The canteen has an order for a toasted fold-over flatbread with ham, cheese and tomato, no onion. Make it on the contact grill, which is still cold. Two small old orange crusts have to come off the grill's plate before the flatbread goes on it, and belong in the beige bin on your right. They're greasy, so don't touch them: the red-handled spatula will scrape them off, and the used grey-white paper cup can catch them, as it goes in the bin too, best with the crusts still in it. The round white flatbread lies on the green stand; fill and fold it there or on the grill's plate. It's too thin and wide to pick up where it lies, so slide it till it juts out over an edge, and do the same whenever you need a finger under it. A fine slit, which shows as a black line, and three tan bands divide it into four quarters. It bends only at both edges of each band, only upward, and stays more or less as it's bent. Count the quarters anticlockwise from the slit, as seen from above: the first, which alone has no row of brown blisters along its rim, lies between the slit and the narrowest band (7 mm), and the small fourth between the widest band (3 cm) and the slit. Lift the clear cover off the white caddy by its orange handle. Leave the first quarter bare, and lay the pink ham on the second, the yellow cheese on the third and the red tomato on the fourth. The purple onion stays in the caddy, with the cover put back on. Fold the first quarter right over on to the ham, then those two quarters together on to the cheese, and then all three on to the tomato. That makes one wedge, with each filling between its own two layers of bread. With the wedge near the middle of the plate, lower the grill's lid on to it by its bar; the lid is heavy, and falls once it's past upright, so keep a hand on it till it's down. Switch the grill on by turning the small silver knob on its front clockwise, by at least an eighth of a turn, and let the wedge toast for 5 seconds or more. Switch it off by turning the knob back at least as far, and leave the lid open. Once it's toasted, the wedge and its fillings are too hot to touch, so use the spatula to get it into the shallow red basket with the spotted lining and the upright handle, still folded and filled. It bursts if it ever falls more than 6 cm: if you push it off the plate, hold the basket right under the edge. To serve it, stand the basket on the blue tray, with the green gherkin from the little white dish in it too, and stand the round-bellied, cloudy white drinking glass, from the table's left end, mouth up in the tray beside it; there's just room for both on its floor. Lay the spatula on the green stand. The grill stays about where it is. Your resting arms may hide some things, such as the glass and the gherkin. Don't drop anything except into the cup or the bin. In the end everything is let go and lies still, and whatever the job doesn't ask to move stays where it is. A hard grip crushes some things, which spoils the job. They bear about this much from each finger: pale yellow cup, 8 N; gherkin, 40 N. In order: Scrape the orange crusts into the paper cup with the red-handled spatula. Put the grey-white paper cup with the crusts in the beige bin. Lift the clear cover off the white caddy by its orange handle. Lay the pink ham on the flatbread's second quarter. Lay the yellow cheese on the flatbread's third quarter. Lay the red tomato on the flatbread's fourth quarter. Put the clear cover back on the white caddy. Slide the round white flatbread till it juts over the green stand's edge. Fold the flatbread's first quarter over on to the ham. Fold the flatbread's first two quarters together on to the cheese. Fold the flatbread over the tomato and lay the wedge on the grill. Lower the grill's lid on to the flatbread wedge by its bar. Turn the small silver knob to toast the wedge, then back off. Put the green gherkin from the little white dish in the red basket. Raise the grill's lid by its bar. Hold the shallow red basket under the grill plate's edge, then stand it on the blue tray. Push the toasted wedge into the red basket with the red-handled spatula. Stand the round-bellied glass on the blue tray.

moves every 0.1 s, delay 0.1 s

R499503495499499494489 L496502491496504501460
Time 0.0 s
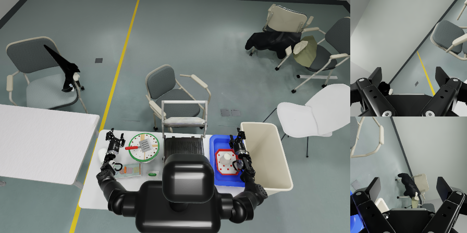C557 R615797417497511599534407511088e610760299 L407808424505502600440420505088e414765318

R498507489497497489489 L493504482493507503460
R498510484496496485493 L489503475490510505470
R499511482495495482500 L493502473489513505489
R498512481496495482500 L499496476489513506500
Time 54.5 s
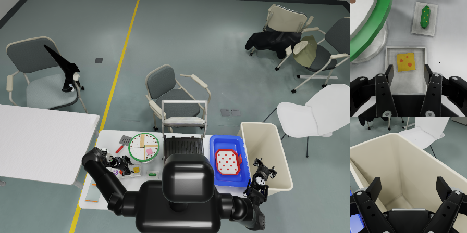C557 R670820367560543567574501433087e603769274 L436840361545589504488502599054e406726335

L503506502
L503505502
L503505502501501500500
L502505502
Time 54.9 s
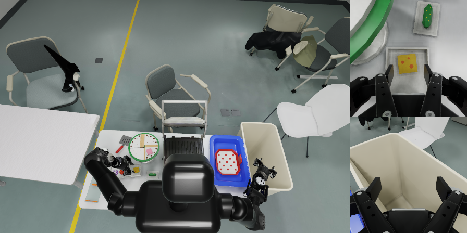C557 R670820367560543567574501433087e603769274 L437842361545589504489502599054e408728336

L501504502
L501502502e505501504
L501501502e504500504
L501499504
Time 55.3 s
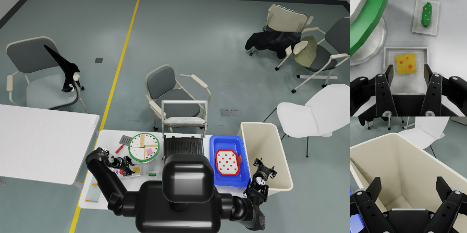C557 R670820367560543567574501433087e603769274 L437843361545589503489502599054e409729336

L500499504
L500499503
hold
hold
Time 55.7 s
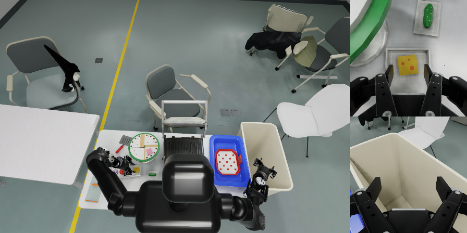C557 R670820367560543567574501433087e603769274 L437843362545589504489501599054e409730337

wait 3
L504507500
L506513501
L507515500
L505509499
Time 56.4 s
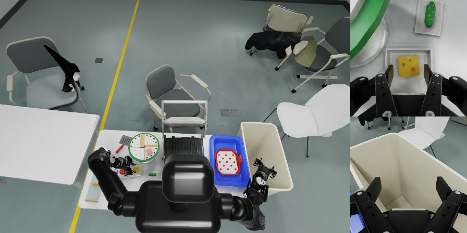C557 R670820367560543567574501433087e603769274 L438846362544589505489501599054e410732337

L504507499
L504507501
L504507501
L504506501
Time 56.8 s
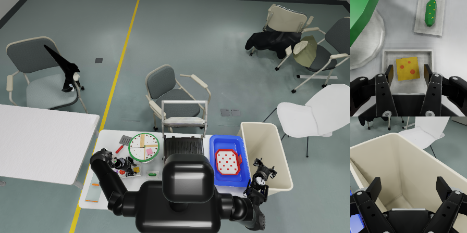C557 R670820367560543567574501433087e603769274 L440849362545589504489501599054e412735337

L504506500
L504506500
L504506501
L503504500
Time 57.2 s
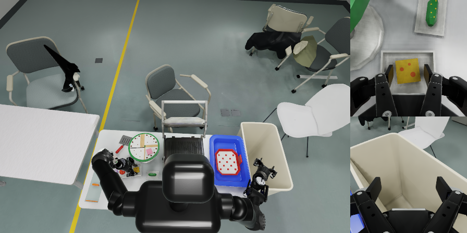C557 R670820367560543567574501433087e603769274 L441851362544589505489501599054e413737338

L502502500500500499460
L501501501500500499460
L501501500499500500460
L501501498499500500460
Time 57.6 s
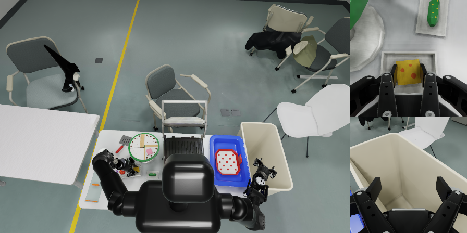C557 R670820367560543567574501433087e603769274 L441852363545589505489500599040e413738338

L501501498500500500460
L501501499500500500460
hold
L501501499
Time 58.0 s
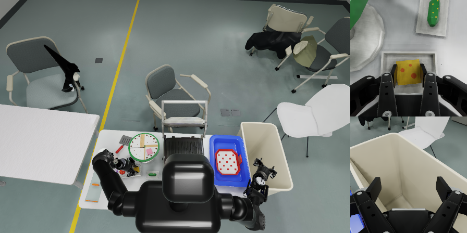C557 R670820367560543567574501433087e603769274 L441852363545589505488500599040e412735337

L501501499
L501501499
L501501499
L501501498
L501501498
hold
L498485494
L496468490
L485462483
L477464474
L477461472
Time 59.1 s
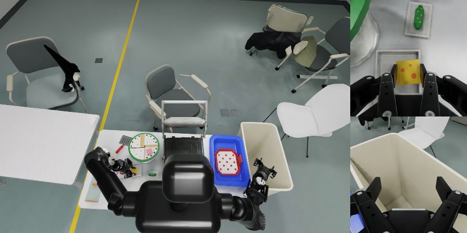C557 R670820367560543567574501433087e603769274 L436839352545589503490502599040e406723333

L482455479
L491449494
L499444504
L509458522502496499490
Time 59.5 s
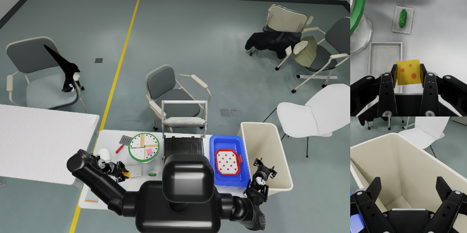C557 R670820367560543567574501433087e603769274 L431820346544590503489503599040e398709324

L515475533502493499490
L516485528501494499490e504495504
L517494526500494500490
L518500528499492500490
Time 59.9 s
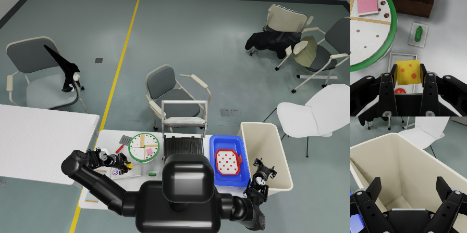C557 R670820367560543567574501433087e603769274 L437813359545589510478501597040e399704322

L518503530499492500490
L510503517499496500490
L510502517500496501490
L514500526500493501490
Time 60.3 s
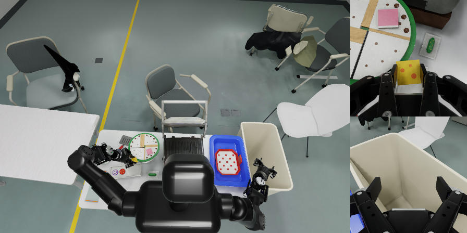C557 R670820367560543567574501433087e603769274 L443813368543589514468501595040e403705328

L519499531500493500490
L511501518500496500490
L510501518500496500490
L513500527499493500490
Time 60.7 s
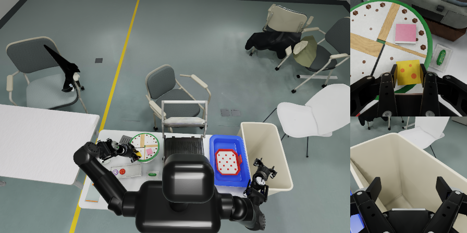C557 R670820367560543567574501433087e603769274 L449813378542589518460501591040e408706333

L518499532500493500490
L511501517500496500490
L511501518500496500490
L514500527499493500490
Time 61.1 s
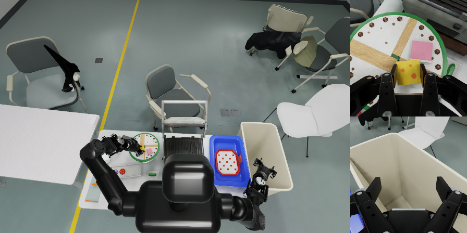C557 R670820367560543567574501433087e603769274 L454812388540589521451501587040e413708338

L518498532500493500490
L511500517500496501490
L511500517500496501490
L513498522500495500490
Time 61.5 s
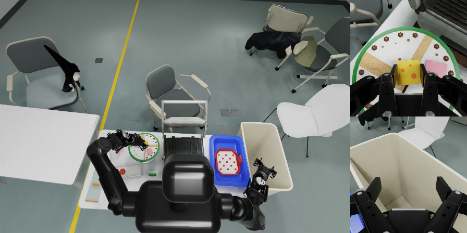C557 R670820367560543567574501433087e603769274 L459812398537589525444501583040e418710342

L514497523500496499490
L510500515499496500490
L509505509
L507508507500498500490
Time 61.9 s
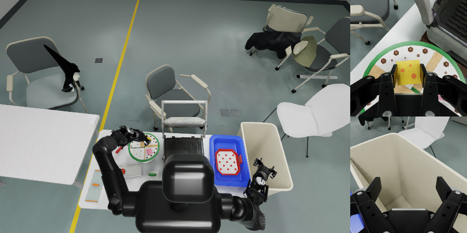C557 R670820367560543567574501433087e603769274 L463811405536589527439500580040e422713345

L505509505e503512503
L503506503e500509501
L500507500
L501507499
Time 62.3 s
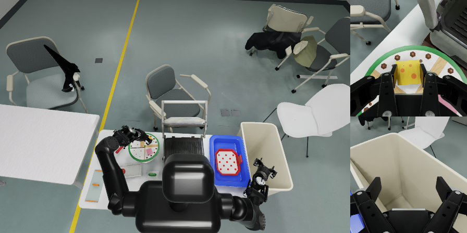C557 R670820367560543567574501433087e603769274 L464814407536589527438500579040e424716346

L501507500
L501506501
L502506500
L502506500
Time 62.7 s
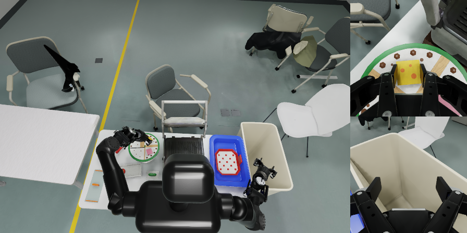C557 R670820367560543567574501433087e603769274 L464816407536589527438501579040e424717346

L501504500
L501502500500500499515
L501501500500500499515
L501500500500500500513
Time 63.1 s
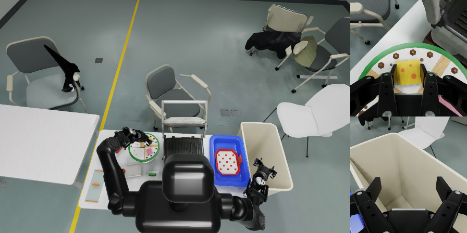C557 R670820367560543567574501433087e603769274 L464817407536589528438501579052e424718346

hold
hold
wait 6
L491488492500501500500
L482477483499503501500
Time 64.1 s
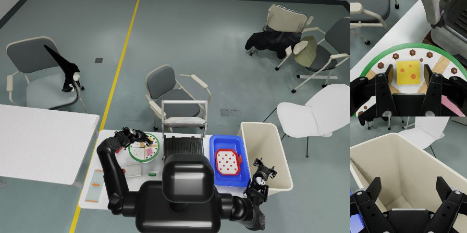C557 R670820367560543567574501433087e603769274 L464816405536589526439501579054e423716345

L473481481500505502500
L473491478500507501500
L473498475499507502500
L483498484499504501500
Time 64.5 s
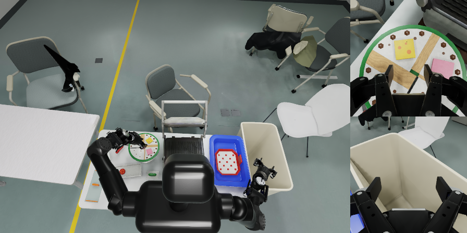C557 R670820367560543567574501433087e603769274 L453812396535591523447499585054e416710340

L484498484499505500500
L478499478499508501500
L472500474498507502500
L483498485499504501500
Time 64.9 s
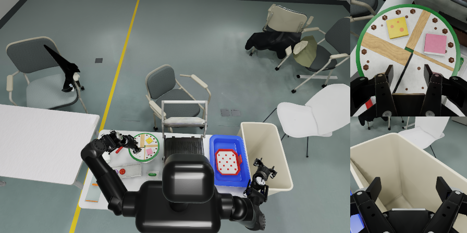C557 R670820367560543567574501433087e603769274 L445811388535592518456499590054e411707336

L483499485499504501500
L478499477499507502500
L473500473498508502500
L484498485499505500500
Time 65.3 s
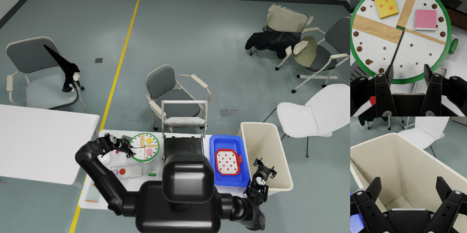C557 R670820367560543567574501433087e603769274 L436811380534593513465499594054e407705332

L483499485499504501500
L477499478499507502500
L474500473498508502500
L484499484499504501500
